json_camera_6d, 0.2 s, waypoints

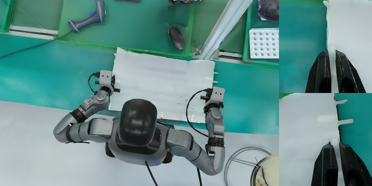R 309 -10 1508, 7 -66 75, 98 19 7, 8. L -119 -72 1520, 20 -63 75, 98 14 -15, 9. Camera 1529, 0 -15 -99
{"right": {"position": [0.309, -0.010, 1.508], "rotation": [0.188, -0.729, -0.659, 0.980, 0.185, 0.074], "gripper": 0.008}, "left": {"position": [-0.119, -0.072, 1.520], "rotation": [0.016, -0.765, -0.644, 0.979, 0.144, -0.146], "gripper": 0.009}}

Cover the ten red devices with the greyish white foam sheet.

{"right": {"position": [0.298, -0.012, 1.509], "rotation": [0.192, -0.728, -0.658, 0.980, 0.179, 0.088], "gripper": 0.000}, "left": {"position": [-0.128, -0.077, 1.521], "rotation": [0.002, -0.762, -0.648, 0.983, 0.121, -0.140], "gripper": 0.000}}
